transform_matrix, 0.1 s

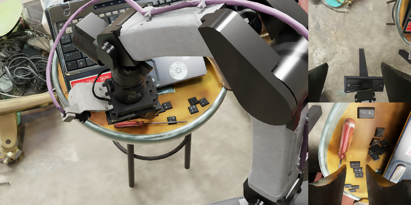R 252 -69 23, 1 4 -100, 99 10 1, 31. L 277 280 317, 47 2 -88, 3 -100 0, 87. Camera -120 4 713, 48 -12 -87, -23 -97 0
right matrix: -0.105 0.994 0.006 0.252 0.993 0.105 0.044 -0.069 0.043 0.010 -0.999 0.023; gripper: 0.031
left matrix: 0.880 0.031 0.474 0.277 0.027 -1.000 0.017 0.280 0.475 -0.002 -0.880 0.317; gripper: 0.087

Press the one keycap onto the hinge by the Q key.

right matrix: -0.074 0.997 0.038 0.259 0.997 0.073 0.026 -0.069 0.023 0.039 -0.999 0.028
left matrix: 0.879 0.031 0.475 0.277 0.026 -1.000 0.016 0.280 0.475 -0.002 -0.880 0.317
